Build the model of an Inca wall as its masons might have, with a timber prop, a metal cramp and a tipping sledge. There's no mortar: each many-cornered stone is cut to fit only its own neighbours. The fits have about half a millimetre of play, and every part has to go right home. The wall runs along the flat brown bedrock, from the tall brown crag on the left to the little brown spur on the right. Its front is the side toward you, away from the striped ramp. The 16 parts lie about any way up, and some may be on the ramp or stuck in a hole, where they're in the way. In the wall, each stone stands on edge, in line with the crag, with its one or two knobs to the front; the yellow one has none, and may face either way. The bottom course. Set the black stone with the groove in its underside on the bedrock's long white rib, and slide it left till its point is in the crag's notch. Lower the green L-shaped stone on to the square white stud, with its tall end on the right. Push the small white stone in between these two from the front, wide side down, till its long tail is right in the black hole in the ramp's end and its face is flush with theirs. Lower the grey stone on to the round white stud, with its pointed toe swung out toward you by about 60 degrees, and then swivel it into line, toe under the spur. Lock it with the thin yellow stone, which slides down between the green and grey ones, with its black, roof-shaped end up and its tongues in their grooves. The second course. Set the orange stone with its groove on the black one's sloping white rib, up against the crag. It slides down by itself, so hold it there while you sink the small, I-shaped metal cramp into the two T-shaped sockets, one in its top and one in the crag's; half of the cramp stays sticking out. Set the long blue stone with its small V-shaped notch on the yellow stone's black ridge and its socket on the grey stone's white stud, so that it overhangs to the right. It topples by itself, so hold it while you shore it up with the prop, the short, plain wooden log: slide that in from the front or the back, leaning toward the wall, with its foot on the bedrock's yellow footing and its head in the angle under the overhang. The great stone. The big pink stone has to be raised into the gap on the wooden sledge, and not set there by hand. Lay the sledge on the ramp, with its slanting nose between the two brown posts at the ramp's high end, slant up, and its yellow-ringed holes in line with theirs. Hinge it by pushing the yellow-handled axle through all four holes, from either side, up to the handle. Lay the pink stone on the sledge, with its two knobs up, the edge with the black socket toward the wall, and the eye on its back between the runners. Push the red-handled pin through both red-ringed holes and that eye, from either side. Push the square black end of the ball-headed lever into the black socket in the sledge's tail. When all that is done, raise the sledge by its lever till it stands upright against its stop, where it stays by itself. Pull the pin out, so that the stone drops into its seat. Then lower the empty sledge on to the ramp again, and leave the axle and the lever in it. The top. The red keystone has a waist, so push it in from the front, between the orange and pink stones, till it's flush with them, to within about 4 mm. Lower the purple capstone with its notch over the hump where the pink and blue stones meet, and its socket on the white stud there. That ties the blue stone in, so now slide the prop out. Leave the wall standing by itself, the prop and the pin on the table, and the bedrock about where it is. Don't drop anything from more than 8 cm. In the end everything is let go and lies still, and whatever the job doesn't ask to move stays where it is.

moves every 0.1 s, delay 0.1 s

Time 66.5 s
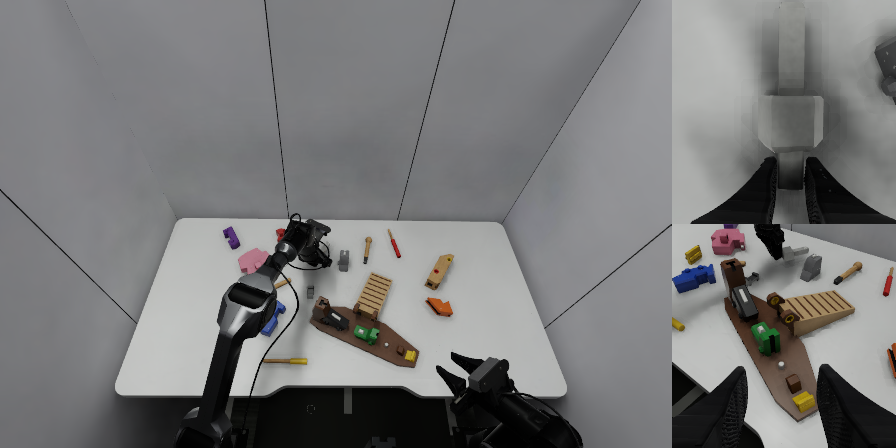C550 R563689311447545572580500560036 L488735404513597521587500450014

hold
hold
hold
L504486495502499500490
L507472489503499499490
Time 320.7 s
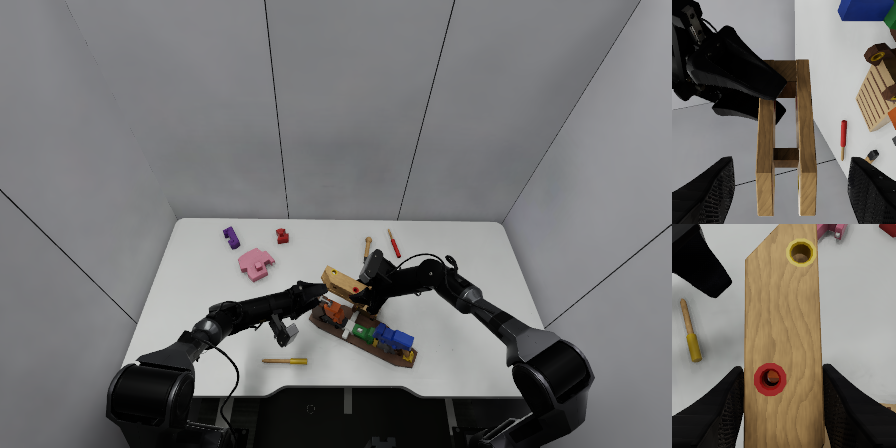C550 R517693356433571522538507592039 L497688352589525537471596504062

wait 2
L511501504500500498500
L520503508
L518503508501500498500
L517505510
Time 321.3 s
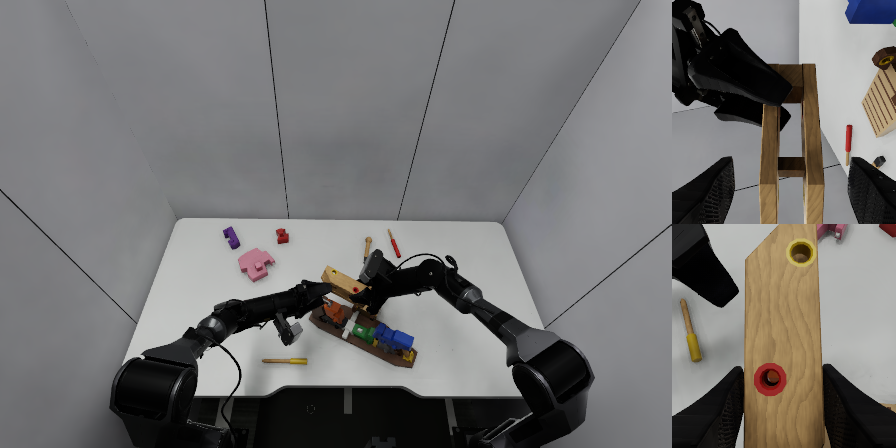C550 R517693356433571522538507592039 L501688353590523536473596504062

L516506510
L516507510
L511506507
L509505506
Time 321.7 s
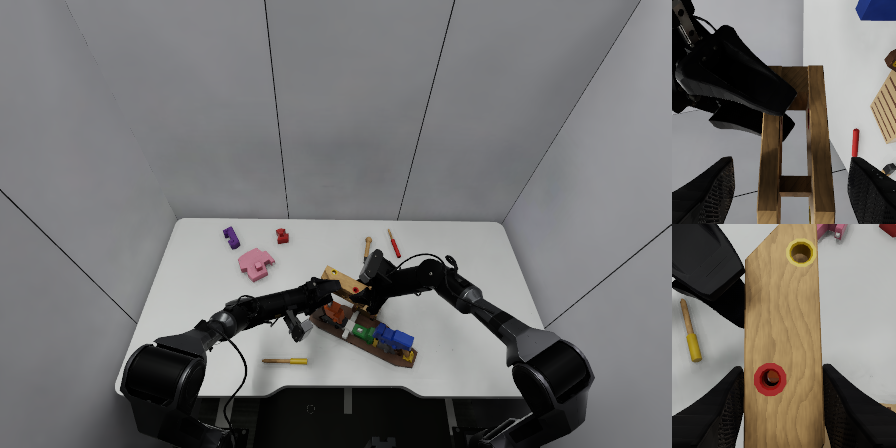C550 R517693356433571522538507592039 L506689355591522536474597505062

L509505506
L509505506
L509505506
L509505505
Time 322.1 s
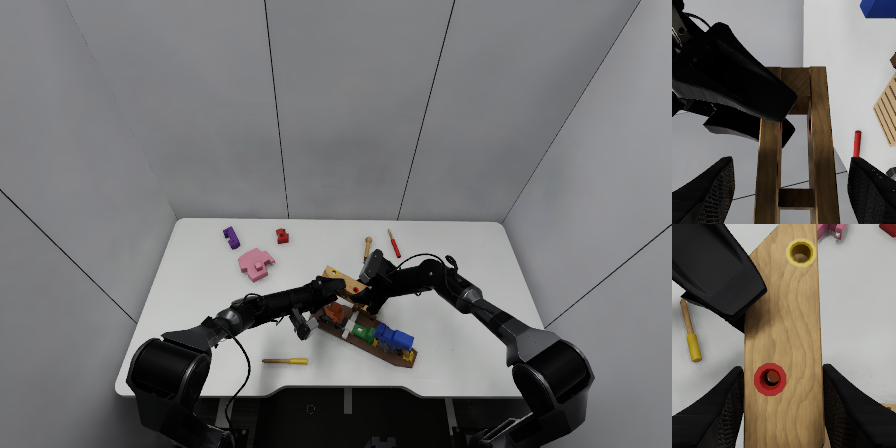C550 R517693356433571522538507592039 L508690356590522536474597505062

L509505505
L507505504
L504504503
L502504503
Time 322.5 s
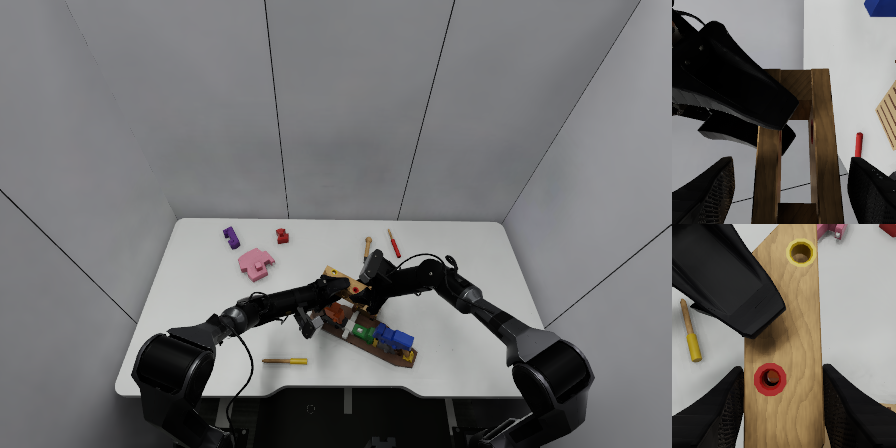C550 R517693356433571522538507592039 L511691357590522536474597505062

L501503502
L501503502
L501503502
L501503501
